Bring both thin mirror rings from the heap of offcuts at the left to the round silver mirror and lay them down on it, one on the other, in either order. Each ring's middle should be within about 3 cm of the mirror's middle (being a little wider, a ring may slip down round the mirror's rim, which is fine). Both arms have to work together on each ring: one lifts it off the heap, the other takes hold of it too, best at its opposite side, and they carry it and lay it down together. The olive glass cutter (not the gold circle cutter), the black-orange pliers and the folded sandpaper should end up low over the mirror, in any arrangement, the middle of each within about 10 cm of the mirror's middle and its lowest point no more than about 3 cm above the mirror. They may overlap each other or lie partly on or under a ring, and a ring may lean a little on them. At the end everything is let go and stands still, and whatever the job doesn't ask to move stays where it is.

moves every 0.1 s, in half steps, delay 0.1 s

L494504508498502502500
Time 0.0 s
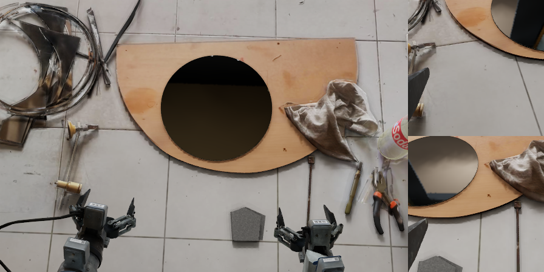C574 R558771289495559581600501505102e572694144 L451772297513560579598502482101e421693154

L489508517494506506500
L472514542491512515489e441532555
L461520560485518519489e422542582
L445526587481526527478
L434532604478530531484
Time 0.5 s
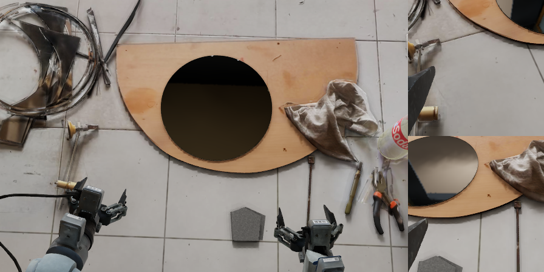C574 R558771289495559581600501505102e572694144 L446776303514568572596509473093e411699163

L422536616476532535476
L424538616474532535483
L422542614472532538475e312350807
L402552607466536546483e380330807
L376556617465538552475e456346789
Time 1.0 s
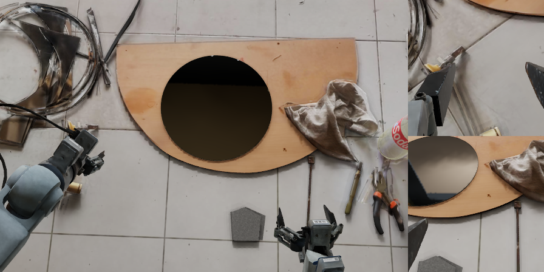C574 R558771289495559581600501505102e572694144 L435785329513585550578522442057e377693218

L351554636463538556483e509358776
L326558652461538560471e550394756
L307556671463540564479e589422740
L315558666473530556487e609460696
L347558640484518541500e616500640
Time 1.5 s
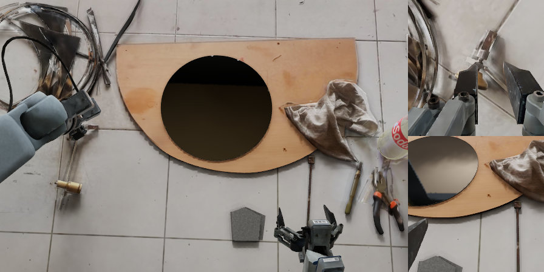C574 R558771289495559581600501505102e572694144 L419802350498597525549523416021e381679264

L402564579493506522500
L442566533499498510500
L465548512
L478532505
L488512505
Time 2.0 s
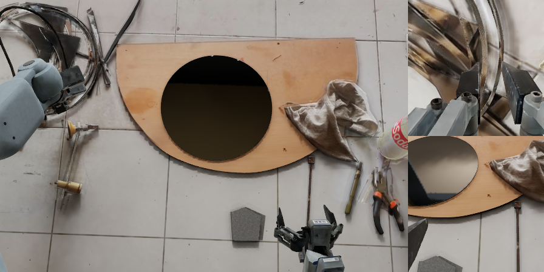C574 R558771289495559581600501505102e572694144 L403816366486597521541525412019e400683282

L492504500
hold
hold
hold
L502506502
L502510506
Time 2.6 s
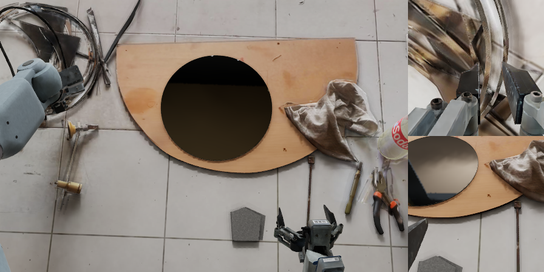C574 R558771289495559581600501505102e572694144 L402817367486597521542525413019e402685282

L502512506
L498512506
L498512506
L500512506
L500514506
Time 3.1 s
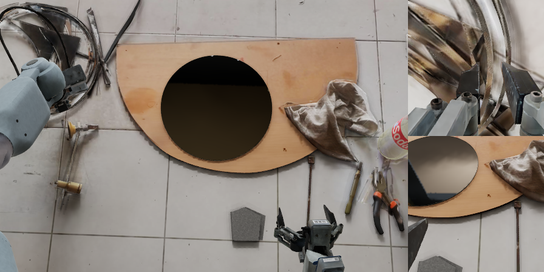C574 R558771289495559581600501505102e572694144 L403819368486597521541525413019e406687284

L498514504
L496512502
L492512502
L494514502
L494512502
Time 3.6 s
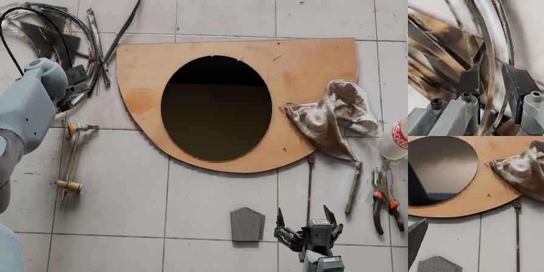C574 R558771289495559581600501505102e572694144 L404823370486597521541525413019e412690285

L494508500
L492508502
L494510500
L496510500
L494506500
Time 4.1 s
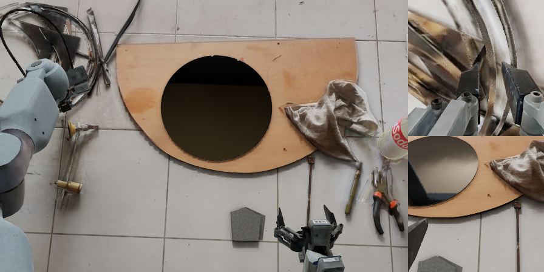C574 R558771289495559581600501505102e572694144 L403825370486597521541525413019e416692286

L496502500
L496500498500500500481
L498500498500500500481
L498500500500500500489
L502500500500500500493
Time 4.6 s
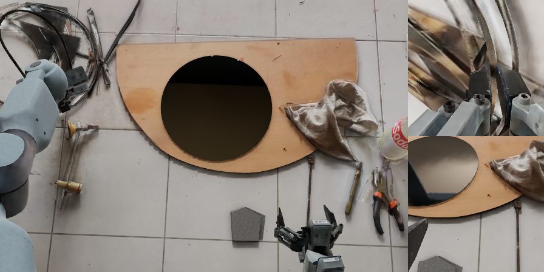C574 R558771289495559581600501505102e572694144 L403826370486597521542525413007e417693286

L500500500500500500493
L500500500500500500493
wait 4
L498492500
L500484500
L502464502
Re524496505 L508448504
Re528496506 L514426503
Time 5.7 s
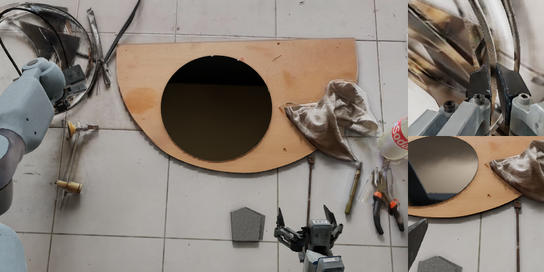C574 R558771288495559581600501505102e573694144 L401821369485597520542525413007e410689285

L522412499
L526412495500506498493
L530422490500508498493
L527448485500518498493
Re520496505 L521466481500526498493
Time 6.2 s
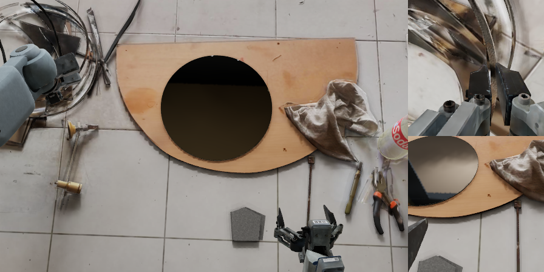C574 R558771289495559581600501505102e575693145 L403802368485597521539525412008e394675281

Re520496505 L515486473500536498493
L513494473500542498493
R492502508498498500500 L510500465500550500493
R485504517496498498500 L510498463500556500493
R464506538492494496491 L510498459498558500493
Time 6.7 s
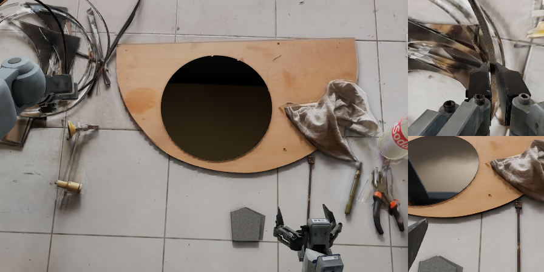C574 R557772290495560580600501506102e577695147 L405799361494597525504525403008e385669276

R445506553488492497491 L510498459500560500493
R424504580484488497483 L512498459500560498493e475488473
R409508595482484495488e503602628 L510500457498558498493e477490475
R404506607482484493481e612580710 L512500461500556498493
R401514601478482493487 L512498463500558500493
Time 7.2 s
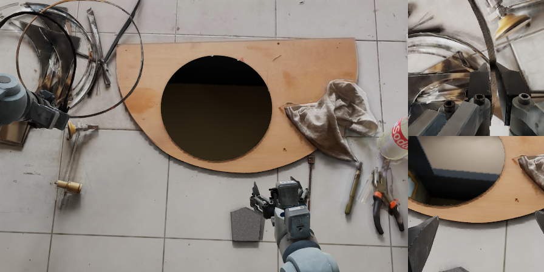C574 R539774306490571570599501514083e578712171 L407799351508597524453525415008e379664270

R407522601475476485481e660492832 L508498462500558500493
R408526607473476483487e588468834 L510496463500558498493
R416526617473478481481e527446813 L508498460500558500493
R422522622477480481487e477428776 L508498462500558500493
R432518614483484483483 L510498465500554498493
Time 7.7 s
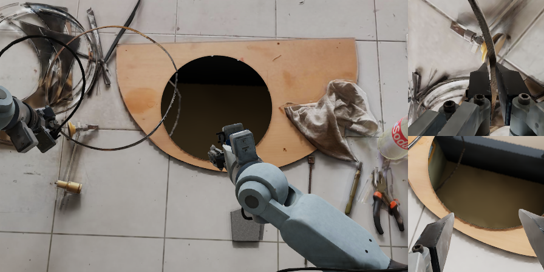C574 R512778330482585550595502531056e599711237 L408799340519597516416525453008e376661268

R441522595481486487489 L506498470500550498493e498498496
R456522574483490489486e441414639 L501498476500538500493
R478514571489494489491 L501498482500528500493
R492516544493496490494 L503498488500520500493
R502514528496498494500e476458543 L504498494500512498493
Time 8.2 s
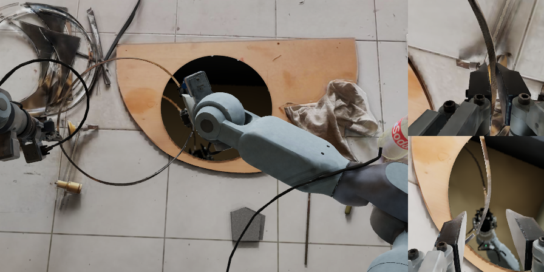C574 R495781348482592536591501541037e585694275 L409799334524597508404525485008e376660268

R511512509e493470524 L504498498500506498493e505490512
R515504509 Le505490510
R512506501 L500498504
R512506499 L502498504
R512506499 L502498504
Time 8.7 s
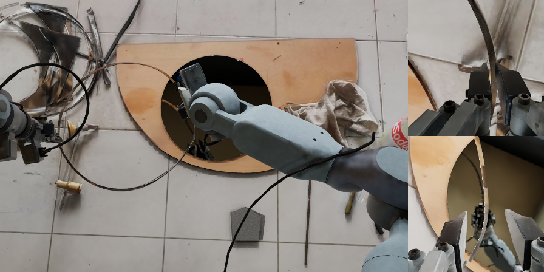C574 R494782352483592534590500543036e582689280 L409799332525597506404525490008e376658269

R512506499
R512504501
R508502502
R504502500
hold
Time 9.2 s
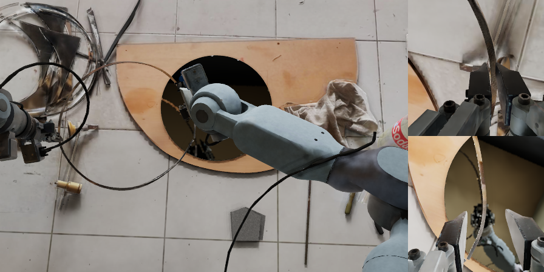C574 R495782352484593534591500542036e582689280 L410799333525597507404525490008e377658269

hold
R498508506
R497518512
R487538523e467482526
R482554529500498500500e452480531
R490552531500496496490
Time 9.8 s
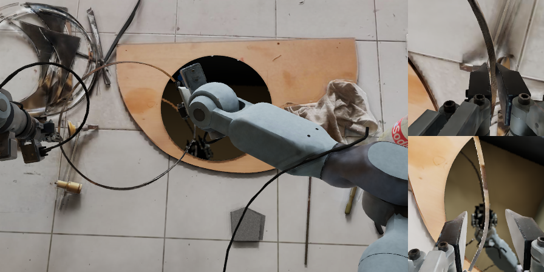C574 R493788354483593534591501542036e578688282 L410799333525597507404525490008e377658269

R499548526500500496490
R499534516500500498492
R498526506e479486515
R498514502500500500473e489482515
R498500504502498500474
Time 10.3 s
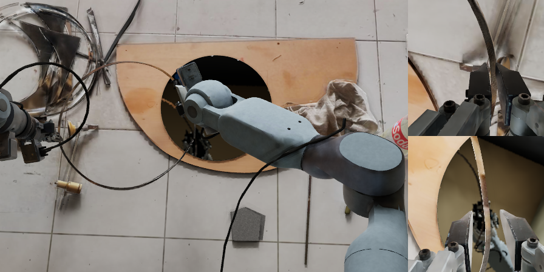C574 R492797359484593534590500543021e570687286 L410799333525597507404525490008e377658269

R496498500500500500483
R498500498500500500495
R498500498500500500495
R496500498500498500495
hold
hold
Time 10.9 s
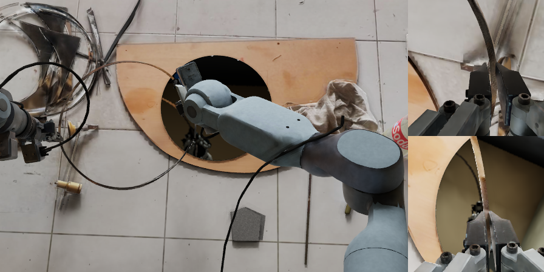C574 R492797359484593534590499543005e570685286 L410799333525597507404526490008e377658270

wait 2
R506502502 L508502502
R516502503 L516504505
R541506510498504500495 L539506516500502498493
R557508515e524478505 L555508523
R581512522498506498495e532474504 L578512532500504498493e545510552
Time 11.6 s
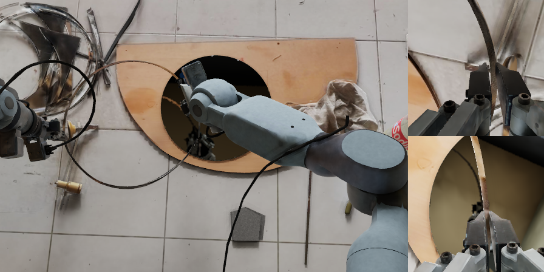C574 R496797360484593533590500543005e572685286 L414800334525597506404525491008e379660272

R598514527500506496495 L594516539500506498493e555514559
R610516528500506498495 L605518544498508498493
R612516530500506498495 L609520546498506496493
R616516532498508498495 L611520546500506496493
R614516532498508498495 L609520546
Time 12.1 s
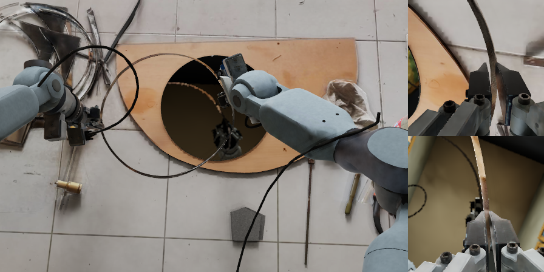C574 R521801366487594533592499539005e581680285 L438805344526597503404526496008e394665286

R616516530500508498495 L611520546498504498493
R616518530500508498495 L611520546498506498493e599530547
R602522529500506498495e504494500 L596524543e598530539
R589526525498506498495e492500502 L584528538500504496493
R561540517 L555542525
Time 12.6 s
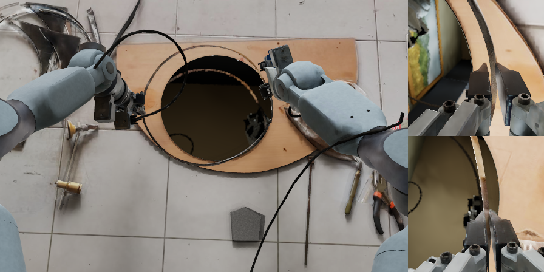C574 R548806373490594532594498534005e585680284 L464810355527596501404527500008e416673296

R539554510 L533554518
R516558499 L510556505
R508548498 L504546504
R502532500 L498528504
R502522500 L498518502
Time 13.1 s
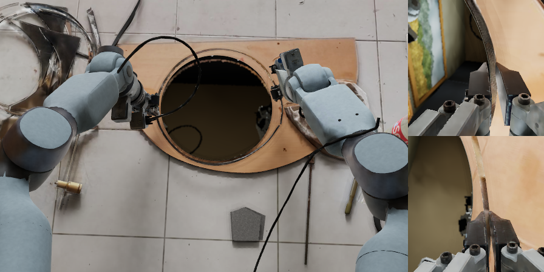C574 R554817375491594532594498533005e577686284 L470822357528596500404528501008e431685295

R504510500500502500515 L500508502500500500518
R506506498500502500515 L502502502500500500518
R504502498500500500513 L504500500500500500516
R504502498 L504500498500500498506
R504502498 L506500498
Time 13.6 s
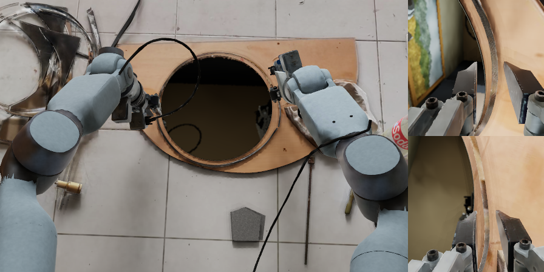C574 R554818375491594532594498533019e574688284 L469823358527596501404527501024e434687295

R504502500 L504500498
R504502500
hold
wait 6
R498490500 L500490500
R498480500 L500478500
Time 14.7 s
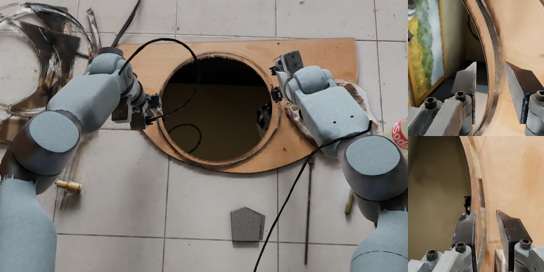C574 R554819375491594532594498533019e574688284 L470823358528596501404528501025e434687295

R498450500 L502446504
R494426500 L506420504500498500500
R477402481500500502505 L500410502500488498500
R458390462500498504505 L496414498500480498500
R441400439500496504515 L474442495498464500492e431448492
